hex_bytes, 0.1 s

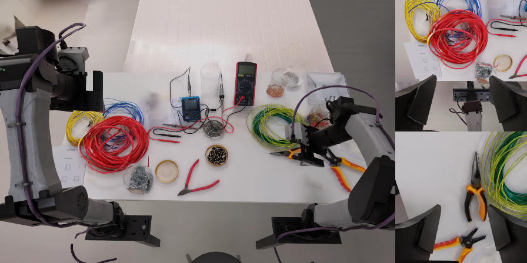R 342 756 331, -49 87 6, 8 -3 100, 77. L -319 530 376, 0 87 49, 100 2 -4, 87. Camera 843, -2 87 49, 100 2 0

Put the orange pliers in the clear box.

76D8567D47E28058211B3800800800800800800000
